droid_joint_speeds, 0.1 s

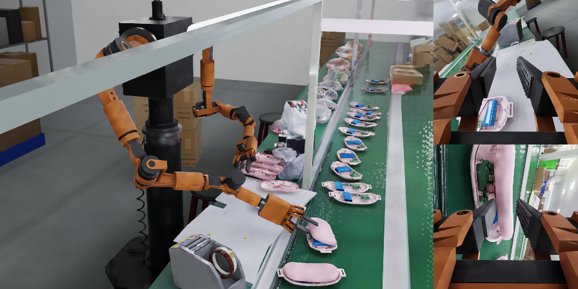R joints 130 -71 -147 -65 -3 25 -37, 649 -198 41, 86 23 -45, 43 12 89, 30. L joints -86 -80 136 -105 -61 38 87, 356 -47 155, 17 -95 -27, -90 -4 -44, 31. Torso joints 30. Base. Camera 820 -1739 903, -30 89 -34, 95 32 0

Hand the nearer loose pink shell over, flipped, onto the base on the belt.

[0.09, 0.07, -0.15, -0.11, 0.34, 0.21, -0.15, 0.57, 0.00, 0.00, 0.00, 0.00, 0.00, 0.00, 0.00, 0.56, 0.000, 0.000, 0.000, 0.00]
